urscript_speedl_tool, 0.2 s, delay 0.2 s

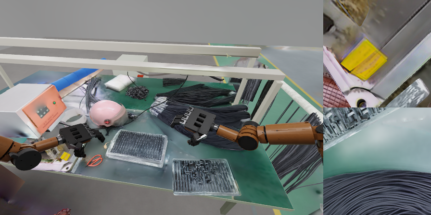R 142 632 533, -4 99 14, 34 15 -93, 111, tips -94 -59 160, -148 -175 145, -124 -197 143, -38 -91 42, -19 -109 35. L -467 761 518, -17 97 -15, 7 17 98, 111, tips -95 60 160, -152 177 134, -126 199 139, -37 90 43, -18 109 35. Base. Head 0 39. Camera 787, 0 63 78, 100 0 0

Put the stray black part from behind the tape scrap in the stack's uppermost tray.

speedl(in_tool([0.000, 0.000, 0.000, 0.00, 0.00, 0.00]), a=5) # right
rq_move(68) # right
set_thumb([0.000, 0.000, 0.000]) # right
set_index([0.000, 0.000, 0.000]) # right
set_middle([0.000, 0.000, 0.000]) # right
set_ring([0.000, 0.000, 0.000]) # right
set_little([0.000, 0.000, 0.000]) # right
speedl(in_tool([-0.002, -0.007, -0.061, 0.01, -0.04, -0.13]), a=5) # left
rq_move(68) # left
set_thumb([0.000, 0.000, 0.000]) # left
set_index([0.000, 0.000, 0.000]) # left
set_middle([0.000, 0.000, 0.000]) # left
set_ring([0.000, 0.000, 0.000]) # left
set_little([0.000, 0.000, 0.000]) # left
set_base([0.000, 0.000, 0.00])
set_head([0.00, 0.00])
